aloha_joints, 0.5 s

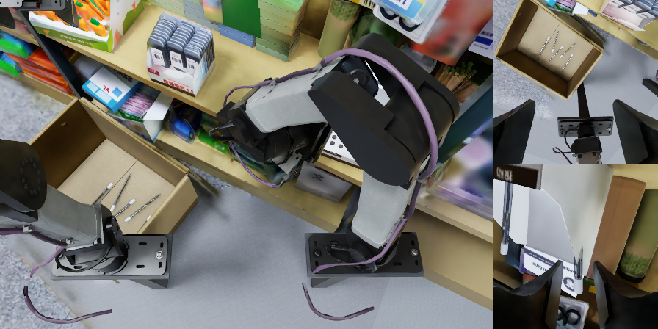R joints 48 104 49 -59 59 -74, 261 -185 545, 49 -74 -46, 76 62 -18, 34. L joints 11 86 109 -86 6 10, 278 271 755, 46 -2 -89, -1 -100 2, 87. Camera -116 -5 1154, 39 -2 -92, -1 -100 1
[0.197, 1.500, 1.905, -1.510, 0.111, 0.172, 1.00, 0.834, 1.817, 0.848, -1.034, 1.037, -1.286, 0.39]

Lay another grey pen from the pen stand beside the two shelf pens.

[0.197, 1.500, 1.905, -1.510, 0.111, 0.172, 1.00, 0.836, 1.821, 0.871, -1.071, 1.038, -1.282, 0.41]
